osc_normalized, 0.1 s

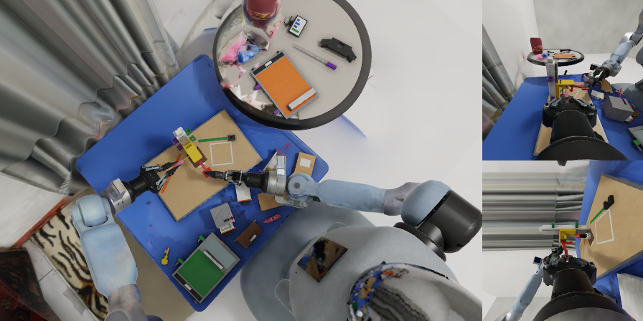R 440 16 115, 82 57 -1, -1 0 -100, 7. L 526 61 125, -16 -85 -50, -98 17 1, 11. Camera 267 52 1304, 10 -11 -99, -73 -69 0

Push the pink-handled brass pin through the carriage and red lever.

[0.012, -0.005, -0.001, 0.000, 0.000, 0.000, 1.00, 0.000, 0.000, 0.000, 0.000, 0.000, 0.000, 1.00]
